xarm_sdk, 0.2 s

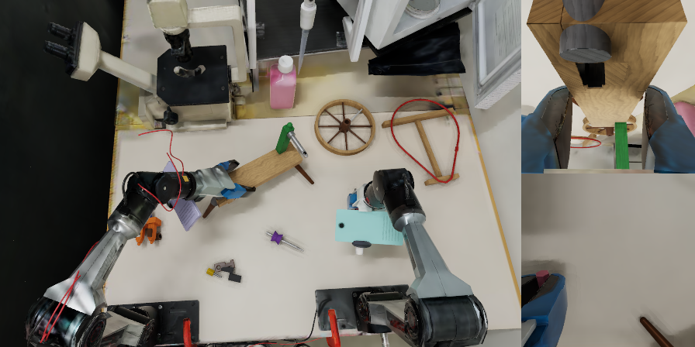R 252 -287 36, -1 1 -100, 14 99 1, 12. L 335 18 105, 26 -47 -84, 89 47 1, 68. Camera 46 -24 984, 32 -1 -95, -7 -100 -1
right.set_servo_cartesian([251.9, -287.3, 35.6, 179.6, -0.7, 172.2])
right.set_gripper_position(75)
left.set_servo_cartesian([335.3, 17.5, 105.4, 179.2, 32.8, 117.3])
left.set_gripper_position(415)

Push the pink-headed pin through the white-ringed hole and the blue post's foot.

right.set_servo_cartesian([257.7, -289.0, 18.9, 180.3, 0.1, 178.9])
right.set_gripper_position(0)
left.set_servo_cartesian([335.5, 17.3, 105.3, 179.2, 32.7, 117.4])
left.set_gripper_position(185)
